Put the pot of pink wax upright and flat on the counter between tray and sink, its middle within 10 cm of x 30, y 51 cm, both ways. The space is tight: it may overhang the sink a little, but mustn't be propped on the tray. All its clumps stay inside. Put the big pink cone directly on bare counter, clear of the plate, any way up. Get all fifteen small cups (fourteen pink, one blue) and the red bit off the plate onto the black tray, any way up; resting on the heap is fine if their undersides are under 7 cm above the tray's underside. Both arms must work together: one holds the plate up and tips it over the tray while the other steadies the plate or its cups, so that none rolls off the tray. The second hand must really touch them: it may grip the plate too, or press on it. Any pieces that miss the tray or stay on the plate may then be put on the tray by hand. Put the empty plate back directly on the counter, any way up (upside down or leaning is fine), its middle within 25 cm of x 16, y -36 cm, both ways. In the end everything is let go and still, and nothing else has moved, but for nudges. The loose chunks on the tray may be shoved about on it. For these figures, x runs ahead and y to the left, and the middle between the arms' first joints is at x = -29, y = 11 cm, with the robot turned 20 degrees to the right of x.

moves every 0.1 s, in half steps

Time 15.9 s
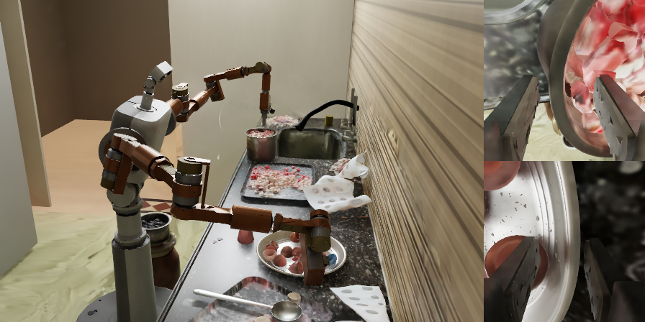C520 R550703545499588547501547412022e469624503 L530668837496595470488470405026e459623887

R499520510 L533458471488504501500
R501512506 L549472447482504504500
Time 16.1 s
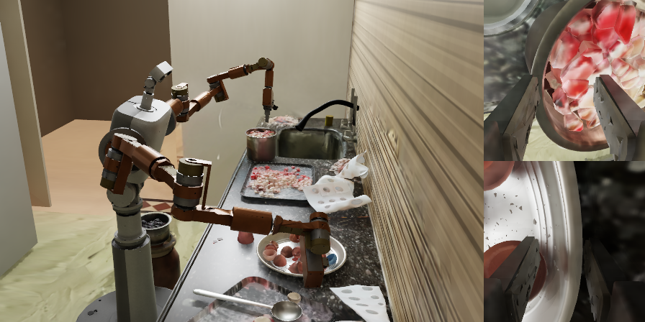C520 R550705546499588547501547412021e469624503 L534663833495593465487464407026e464623885

R500506502500500500479 L561484428478504504505
R500502500500500500479 L566492417476506504505
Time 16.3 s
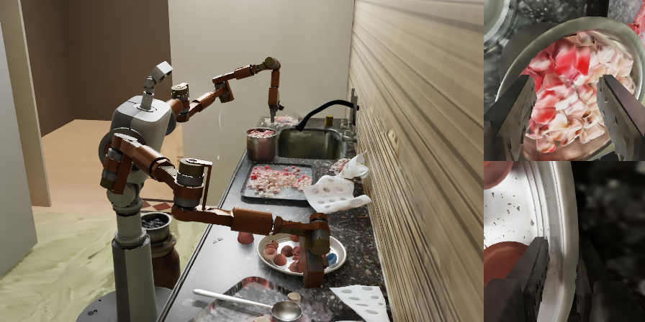C520 R550705547499588548502548412012e469625503 L539662827493591459487458410029e470623883

R500496502502502502489 L568496413474506505500
R500496500504502502490 L568496415476504504500
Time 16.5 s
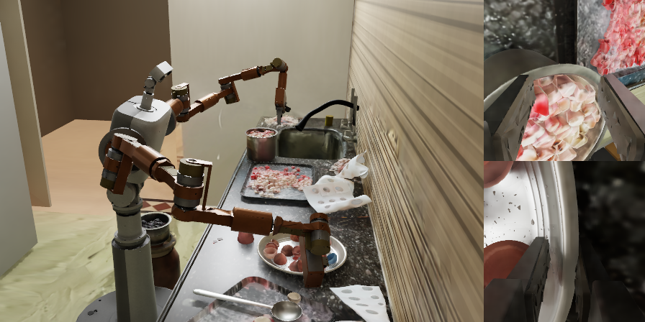C520 R550705548499587549503549413011e469625503 L549661815490585448485447416030e480624878

R500490500512502501490 L566504417476504504506
R500484500518502500490 L566514417474506505506
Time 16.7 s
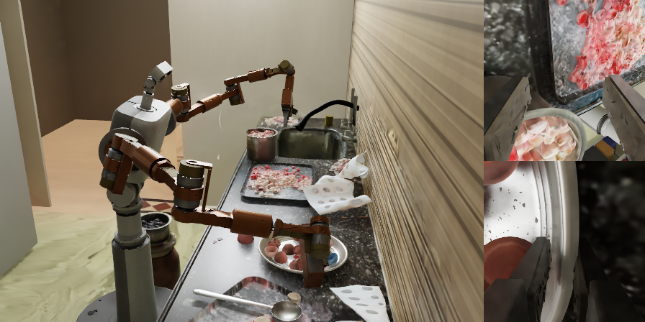C520 R550703548499584554503554416009e469626503 L556662806488579441484439422036e487625873

R500472498524502502491 L562530419475506507500
R500462500528502503492 L560540422473506507500
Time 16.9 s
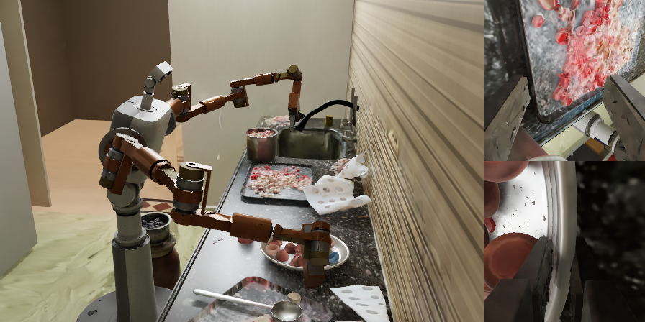C520 R550700548498578562502562422007e469627503 L563665797485573433484431429036e495627867

R500454500530502503494 L552544433475506507505
R500446498532500501495 L544544441479504506505
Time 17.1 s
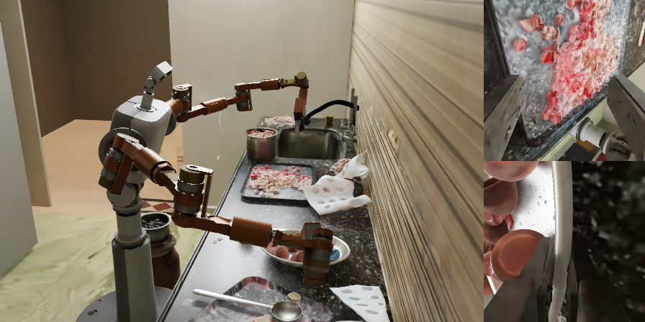C520 R550695547498571570500570429005e469629503 L569669790482566427484424437040e500630862

R500452498528500499500 L532532459486502503500
R500454500526500499500 L518520474492502503500
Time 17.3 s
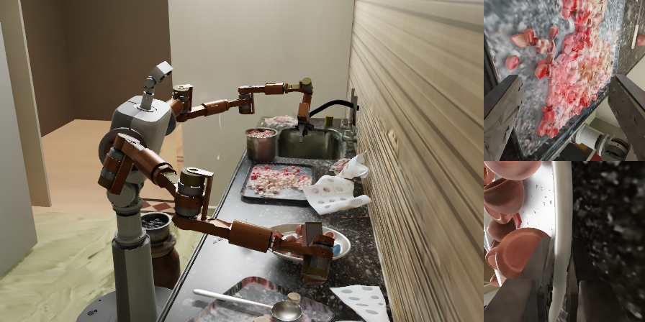C520 R550692546498566575500575434005e470630504 L571673787481563425484422439041e504632858

R500466502518500500500 L507508487
R500480502510500501496
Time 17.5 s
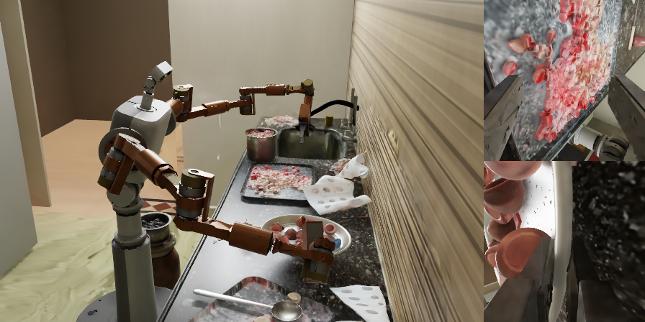C520 R550688546498559580500580440005e470631504 L573673786480561423485421441041e505633857

R500490502
R502496502
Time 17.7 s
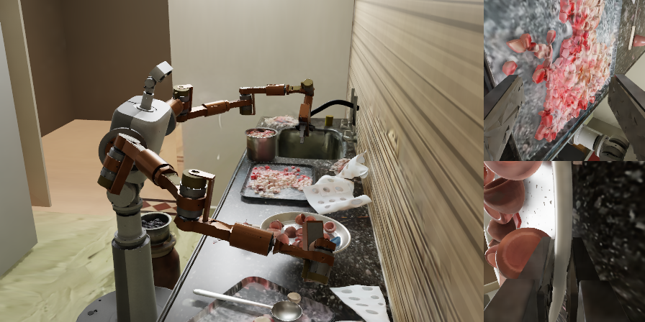C520 R550687547498558581500581442005e471632504 L573673786480561423485421441041e505633857

hold
hold
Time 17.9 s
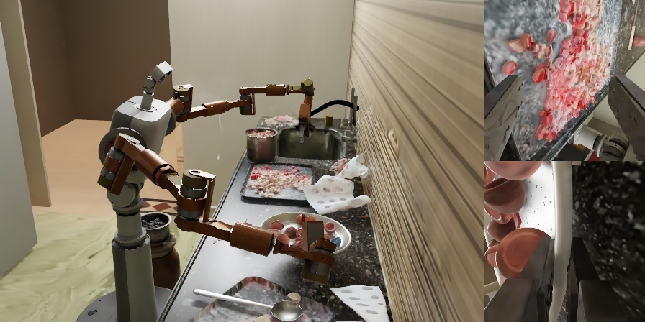C520 R550687547498558581499581442005e471632505 L573673786480561423485421441041e505633857

R500496502
R500496502
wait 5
R501496506
R499492512502500498496
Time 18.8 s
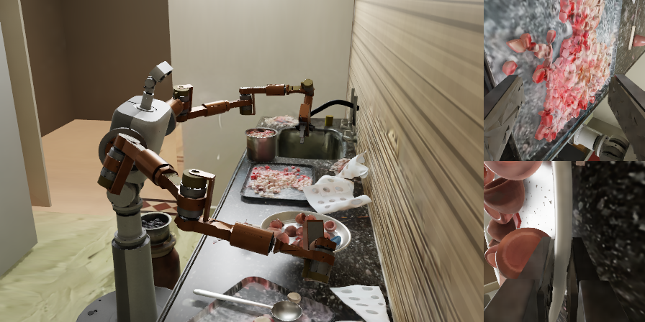C520 R550686548498558582500582442005e471632504 L573673786480561423485421441041e505633857

R501486526502498498496
R502482536502496498496
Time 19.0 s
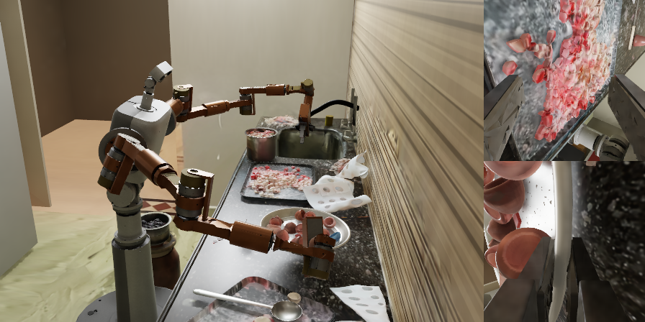C520 R550685551497557582501582443005e470631504 L573673786480561423485421441041e505633857

R502480556502496496496
R501480570502496496496
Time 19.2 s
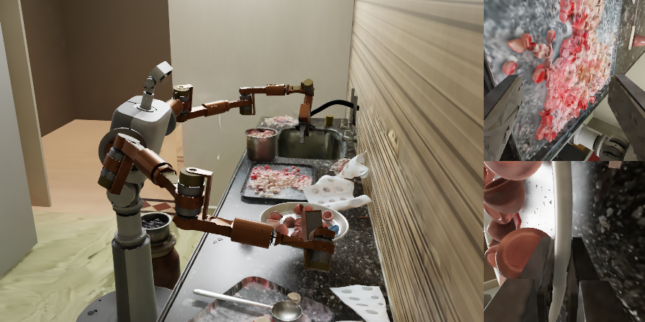C520 R550682558497557582504582443005e470630504 L573673786480561423485421441041e505633857

R502480584
R504482598502500498496
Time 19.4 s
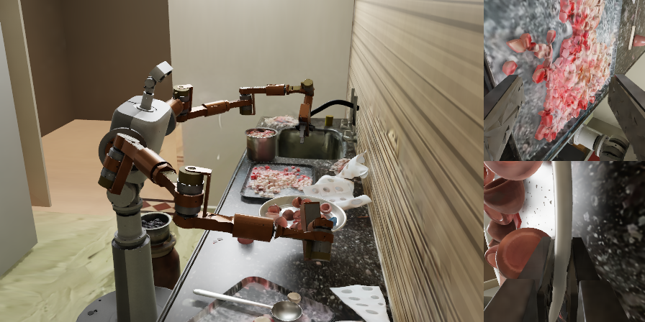C520 R551680567497557582505582444005e470629504 L573673786480561423485421441041e505633857

R503488606e504510502
R503494608500502498496e509514507
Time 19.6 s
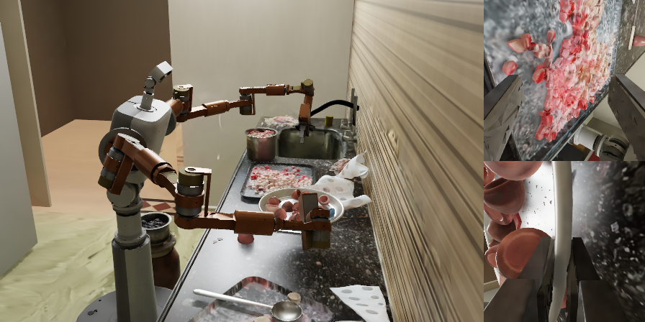C520 R551679579498556583505583444005e470630504 L573673786480561423485421441041e505633857

R501500610
R503500612500504500496
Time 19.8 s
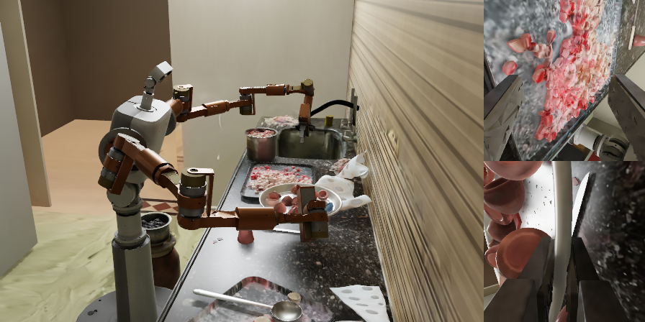C520 R551679591499556583505583444005e472631506 L573673786480561423485421441041e505633857

R503498614
R503500612500504500496
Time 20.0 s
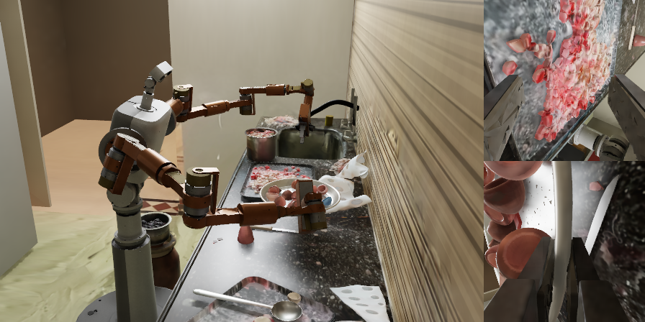C520 R551679604500556583504583444005e475632508 L573673786480561423485421441041e505633857

R503500612
R503498612500504500496
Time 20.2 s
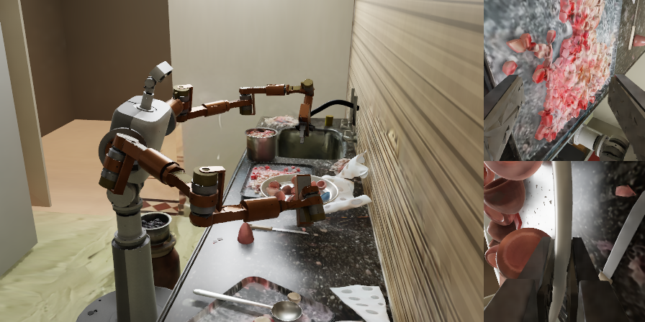C520 R552679616501556583502582443005e479632512 L573673786480561423485421441041e505633857

R503498614
R503500614500504498496
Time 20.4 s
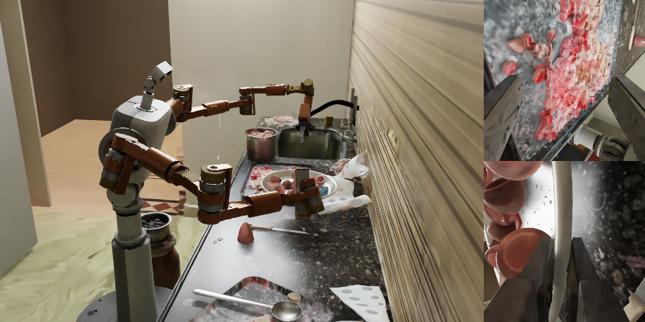C520 R552679628503557582502582443005e484633517 L573673786480561423485421441041e505633857

R503500614502504498496
R503498612502504500496
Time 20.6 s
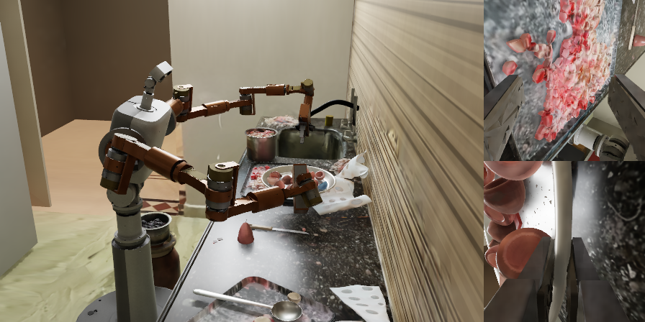C520 R553679640504556583501583444005e488634523 L573673786480561423485421441041e505633857

R505498614500504500496
R504498616500504498496
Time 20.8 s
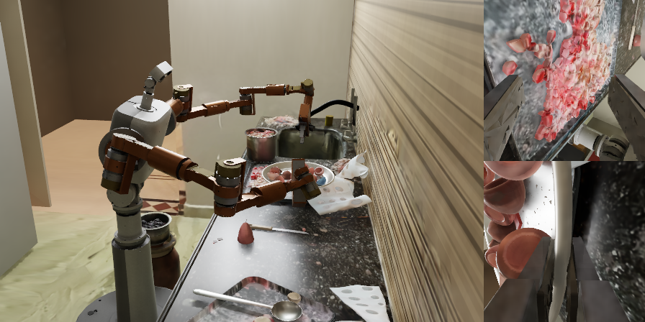C520 R553679649505556583500583444005e492634528 L573673786480561423485421441041e505633857

R503498614
R503498612500504500496
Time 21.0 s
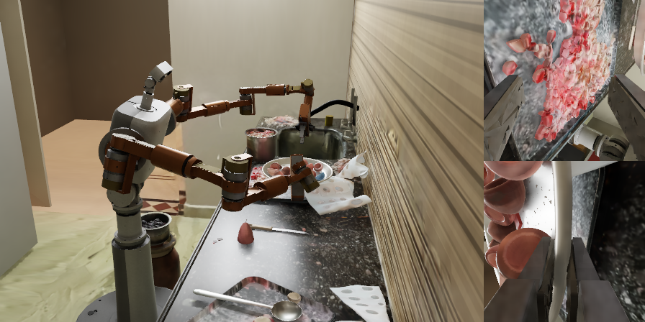C520 R553679661507556582500583444005e496634535 L573673786480561423485421441041e505633857

R503500608
R503502606500504498496
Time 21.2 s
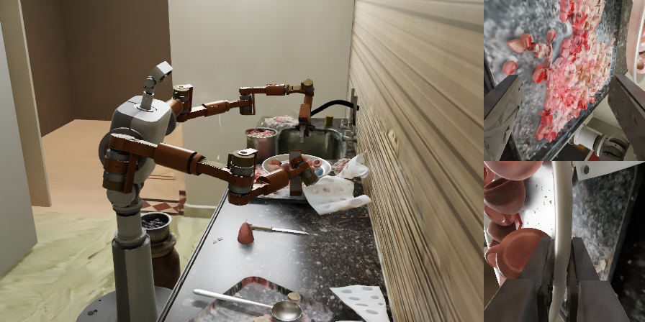C520 R553680676508557582498582443005e501633546 L573673786480561423485421441041e505633857

R500504602500506498496
R500504600500506498496
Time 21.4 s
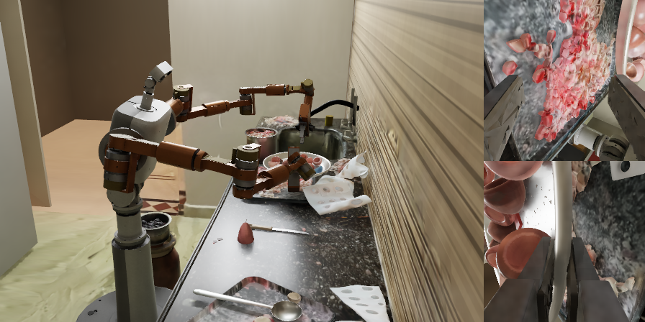C520 R554680687510557582497582443005e504632554 L573673786480561423485421441041e505633857

R499506595500506498496
R499506591500504498496
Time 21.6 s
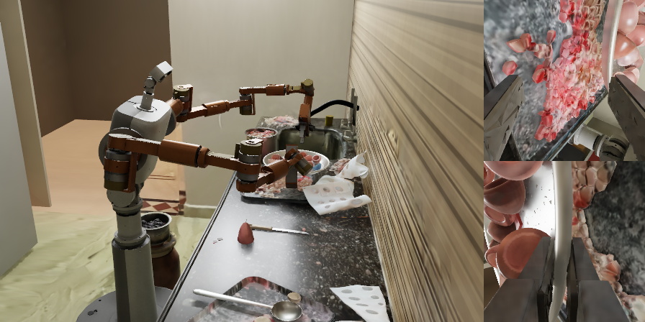C520 R553681697512557581496582443005e507631562 L573673786480561423485421441041e505633857

R500506580502504500496
R499506572502506500496
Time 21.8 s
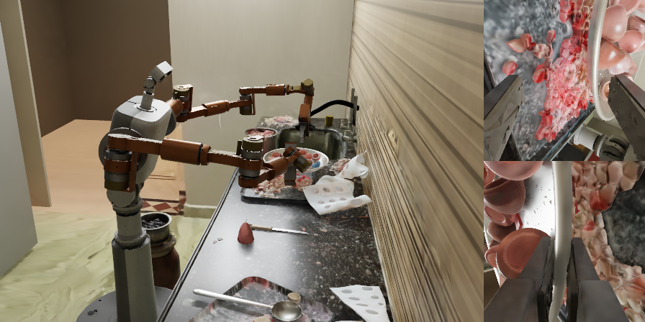C520 R553682705514557581495582444005e508631570 L573673786480561423485421441041e505633857

R499506554
R498502544
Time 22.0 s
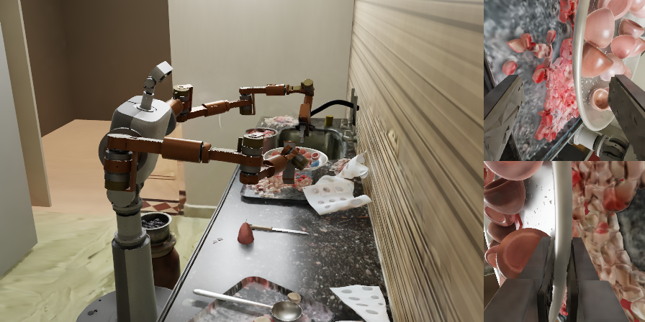C520 R553683710515557581494582444005e508631575 L573673786480561423485421441041e505633857

R501500530500502498496
R502500518
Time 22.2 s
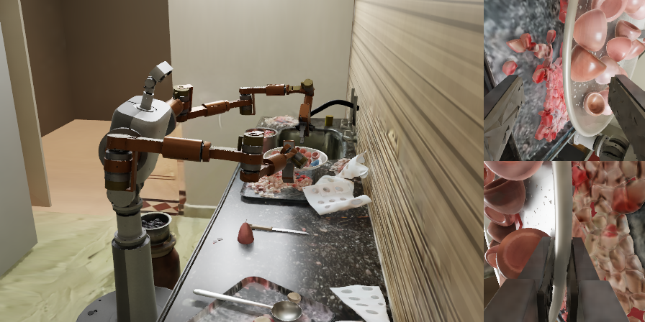C520 R553683713515557581494582443005e509630577 L573673786480561423485421441041e505633857

R501500510
R502498504
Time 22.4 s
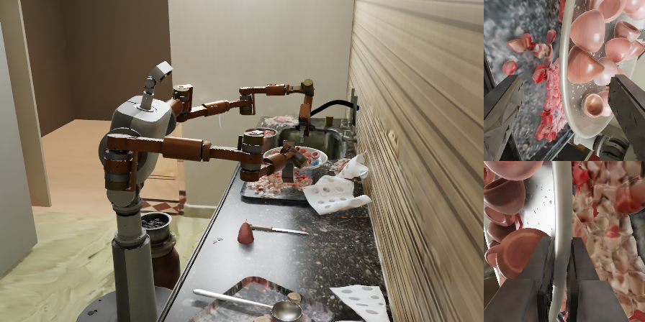C520 R553683713515557581494582443005e509630578 L573673786480561423485421441041e505633857

hold
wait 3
L497506492
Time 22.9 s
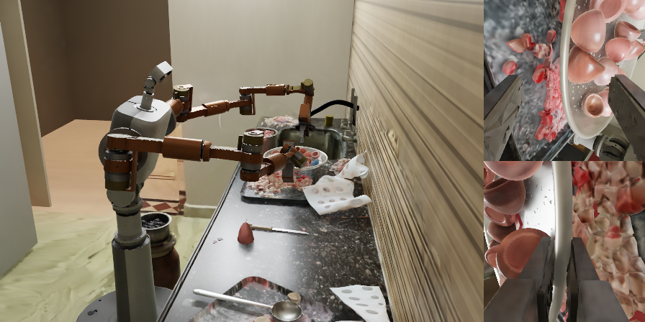C520 R553683713516557581494582443005e509630578 L572673785480561423485421441041e505633857

L497514486
L493524475500500500492
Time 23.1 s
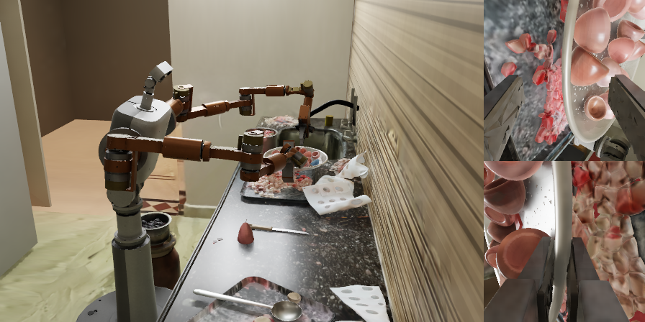C520 R553683713516557581494582444005e509630578 L572675784480561423484421441038e505634857

L488532465500500500492
L489530467500500500492
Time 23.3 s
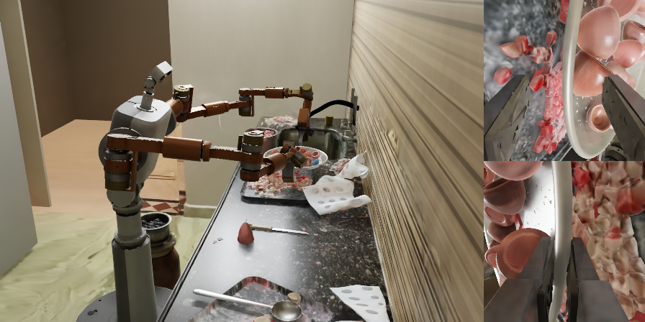C520 R553683713516557581494582444005e509630578 L571679780480561423484421441032e504635857

L491526471500500500493
L494518480500500500495
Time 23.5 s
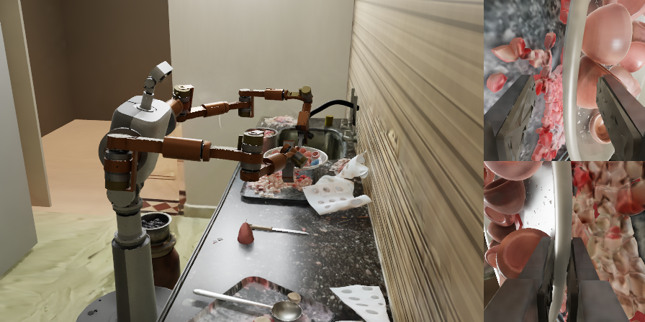C520 R553683713516557581494582444005e509630578 L570681777480561423484421441028e504636857

L497512486
L499506492500500500473
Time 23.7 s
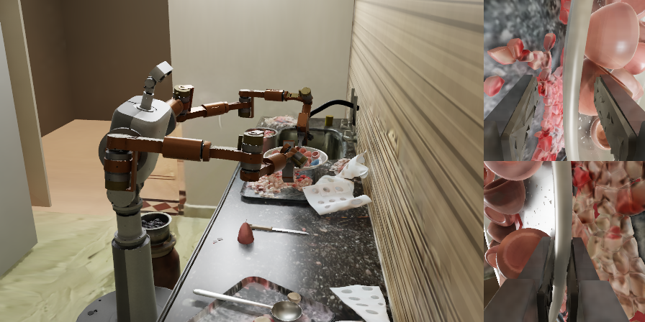C520 R553683713516557581494582444005e509630578 L570682776480561423484421441016e504636857

L500502498500500500474
L500498500500500500494
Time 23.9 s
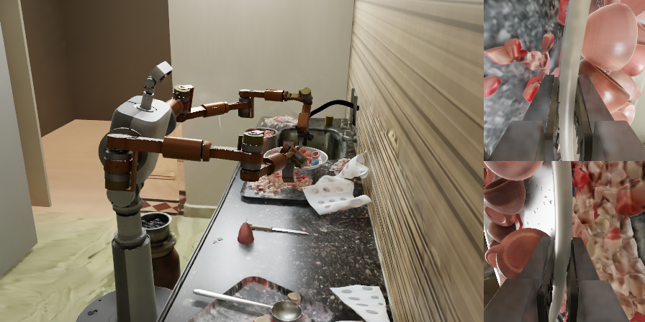C520 R554683713516557581495582443005e509630578 L570682775481561423486421441005e504637857

hold
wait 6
R504500500 L504500498
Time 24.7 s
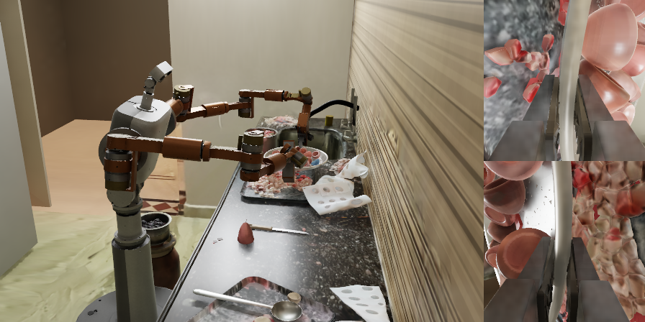C520 R554683713516557581495582443005e509630578 L570682775481561423486421441005e505637857

R508500499500500496496 L508498497499500494496
R518500496499500488496 L520496496497500488496
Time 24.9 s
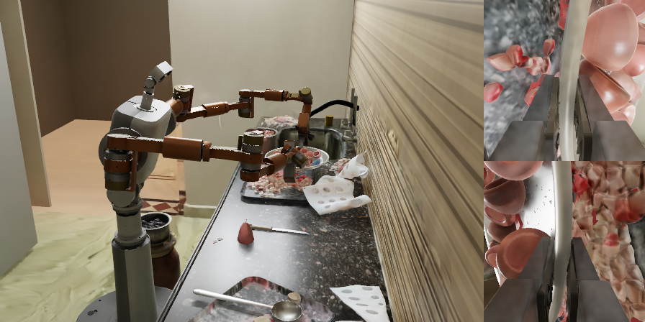C520 R555683713518556581497582443005e509630578 L571682775483561423484421441005e505636857

R528498495498502484496 L528494495496500484496
R536496494496500480496 L534494495496502480496
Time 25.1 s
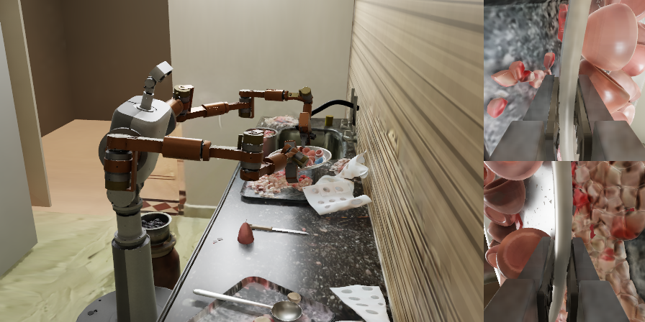C520 R558683713521556580501582443005e509630578 L574681774486561422480421442005e505637857

R538496494496500478496 L538492494496500478496
R538498494496500478496 L537492492498500476496
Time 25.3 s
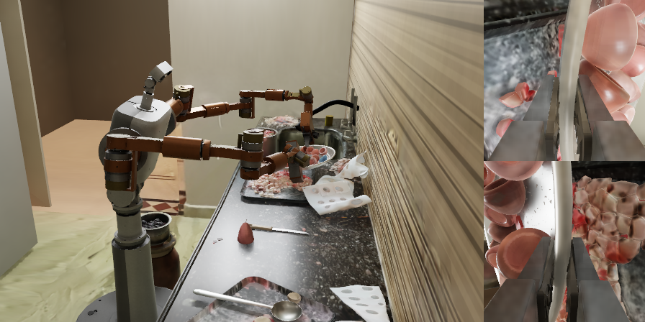C520 R563682712526555579510580441005e509629579 L579680774492561421471423443005e505637856

R537498492496500480496 L536494494498500478496
R532498495498500480496 L533496493496500480496
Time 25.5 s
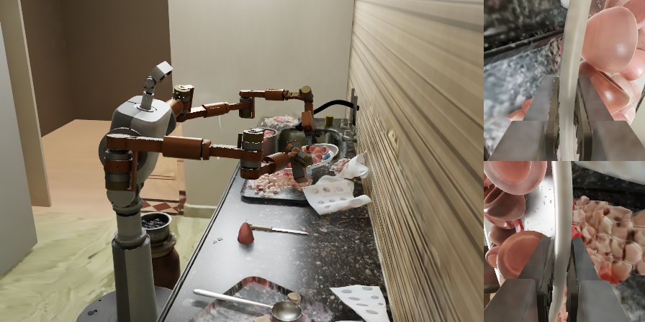C520 R567682711531554579516578440005e509629579 L583679773497561421465425444005e505637856

R530500495498500482496 L530496495496502480496
R530500495496500482496 L528498495496502482496
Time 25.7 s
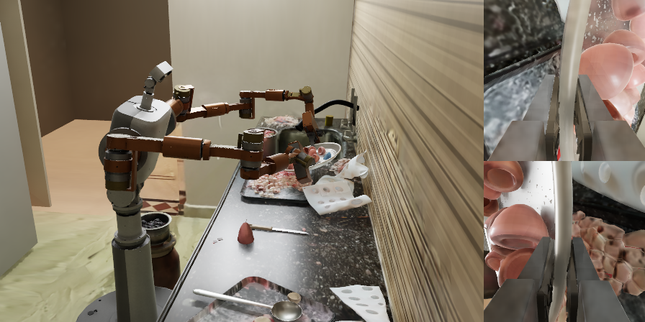C520 R571682710534552578522576439005e509629579 L586679772501560420460427445005e505638856

R526500497496502482496 L526498495498500482496
R522500498498500482496 L522496496498500480496
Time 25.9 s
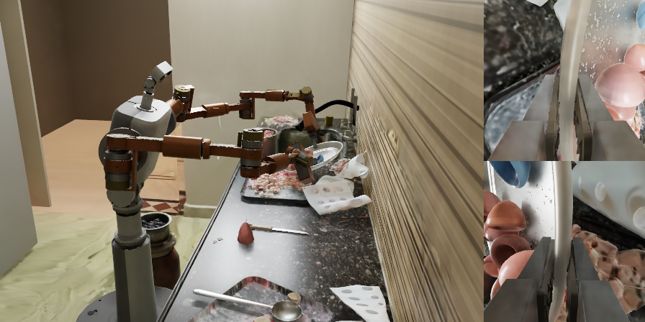C520 R573682710537551577526574438005e509628580 L588679772504559419456429446005e505638856

R520498496498500482496 L518494496496500482496
R514498497498500482496 L514494499496500482496
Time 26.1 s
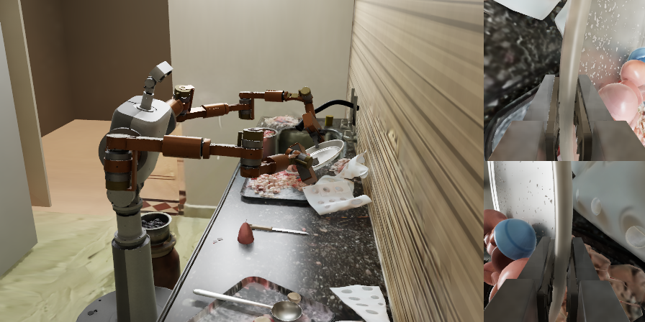C520 R575682710541549577531572438005e509628580 L590679772508558419451431446005e505639856

R512494499496500484496 L512492499496500482496
R510494499496500484496 L508492499498500482496
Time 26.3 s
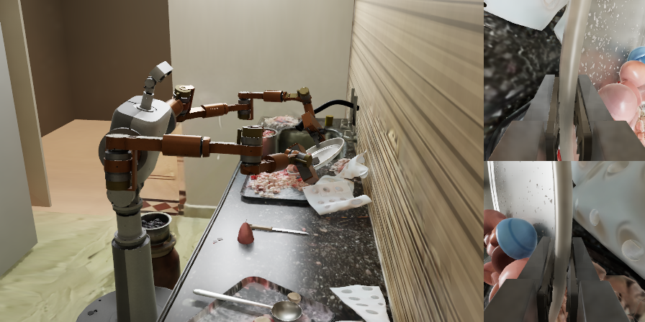C520 R577681709545547576537568437005e509625580 L592677771513555418446435447005e503639858

R506492499498500482496 L506492499498500482496
R504492500498500484496 L504490500496500484496
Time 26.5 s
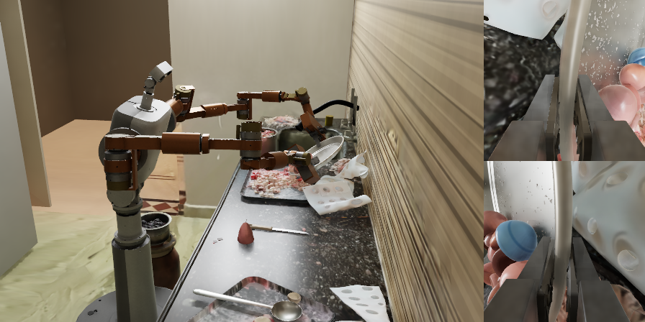C520 R578681709547545576540566436005e509623581 L592677771516554417442437448005e502640859

R502490502498500484496 L502490500496500484496
R502488502498500484496 L500488500498500484496
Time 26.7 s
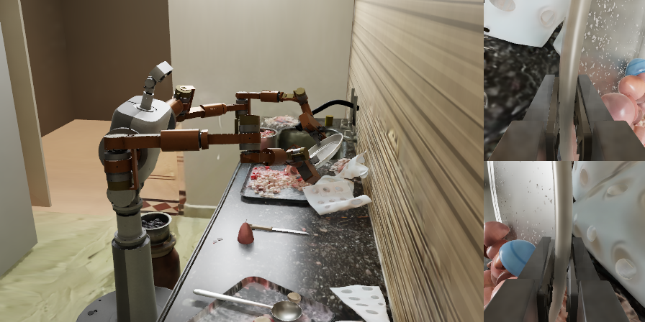C520 R578680709551542575545561435005e508619582 L593675771520552417438441449005e500640862

R500488502497500486496 L498488502499500486496
R500490500499500486496 L498488502497500486496
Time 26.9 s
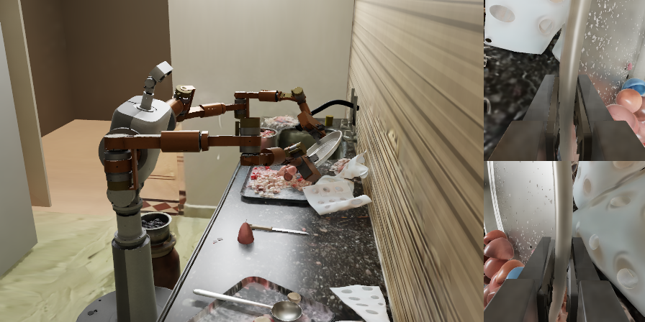C520 R579678709553540575549558435005e508621581 L592673771523550416434444449005e498640863

R500490500499500486496 L500488500497500486496
R498490500499502488496 L498486502499500486496
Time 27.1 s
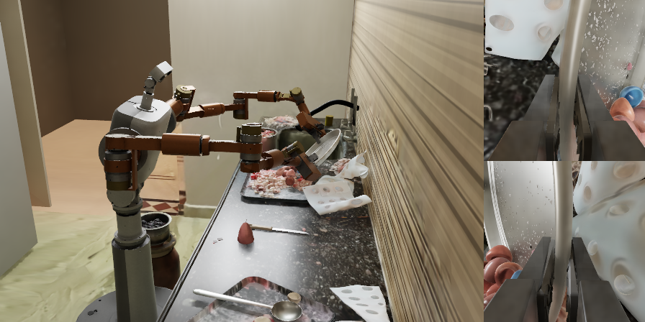C520 R579678709555538574551555434005e509624580 L592672771525548416432447450005e497641864

R498488500499500486496 L498486500499500486496
R498488500499500486496 L498486500496500484496
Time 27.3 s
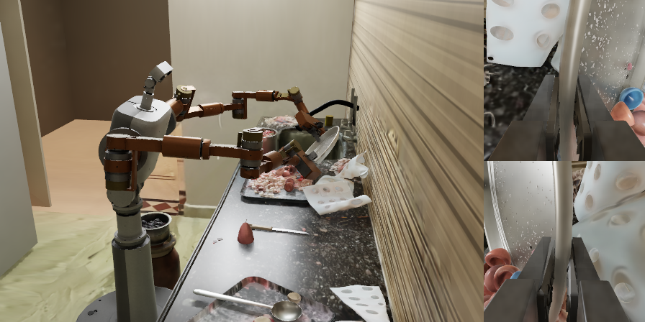C520 R579675709558535574555551433005e509629578 L592670771528545415428451450005e495641866

R498488500499500486496 L496484502496500484496
R498486500499500486496 L494484503499500486496
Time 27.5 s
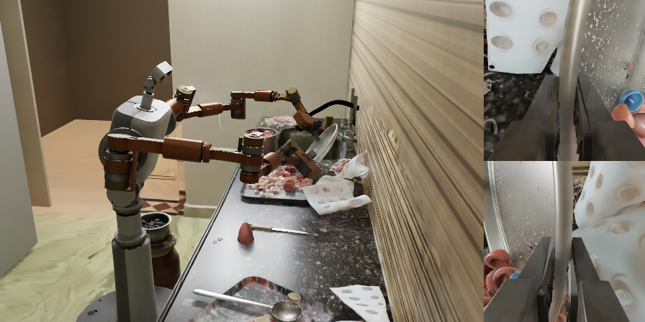C520 R579674709559532574558547433005e509632577 L592668772530543415426455451005e493641868

R498486500499500486496 L496482502498500484496
R496484500499500486496 L496480500496500484496
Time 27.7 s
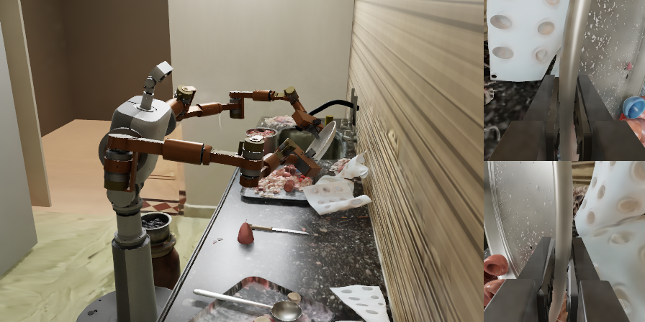C520 R579672709561529573560543433005e508635576 L591666772533540414423459451005e491641869

R496482500498500484496 L496480500496500484496
R496478500498500484496 L496476500498500482496
